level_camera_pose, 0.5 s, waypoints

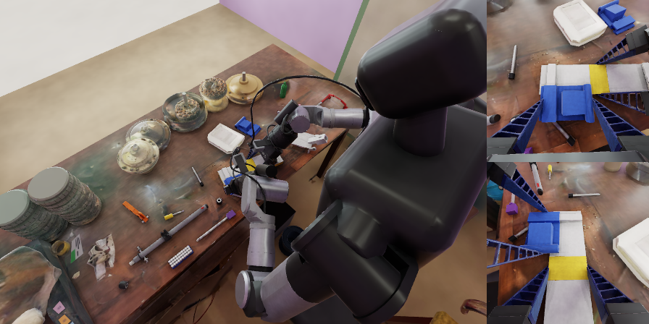R 37 895 541, -64 70 -30, -43 0 90, 70. L -8 872 464, -27 78 56, 91 0 43, 96. Camera 910, 0 85 53, 100 0 0
R509724385436570470457500590070 L498718366473578556591500543096

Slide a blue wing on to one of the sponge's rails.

R509724385436570470457500590028 L496718369474578557591500542056
